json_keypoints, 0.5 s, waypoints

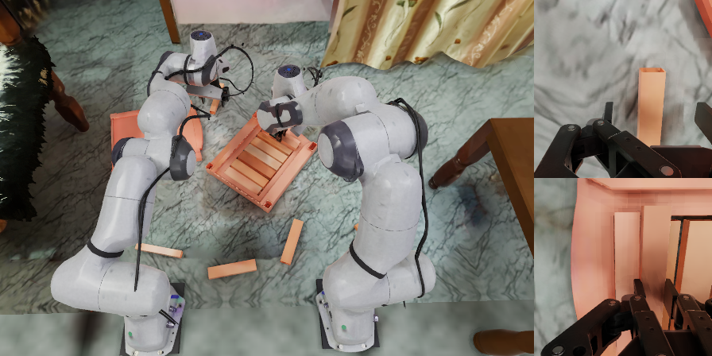R 592 -123 56, 0 1 -100, -80 60 0, 23. L 785 151 25, -1 0 -100, 22 98 0, 80. Camera -129 -30 1114, 46 -3 -89, -3 -100 2
{"right": {"points": [591.8, -123.9, 175.7, 608.9, -135.9, 55.6, 574.8, -110.3, 55.7]}, "left": {"points": [786.2, 150.9, 144.7, 796.4, 199.6, 24.6, 774.4, 102.2, 24.8]}}

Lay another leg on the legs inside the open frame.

{"right": {"points": [591.8, -123.7, 175.7, 614.9, -140.2, 55.6, 568.8, -105.5, 55.8]}, "left": {"points": [787.5, 151.0, 145.3, 790.9, 164.7, 25.3, 784.7, 137.6, 25.2]}}
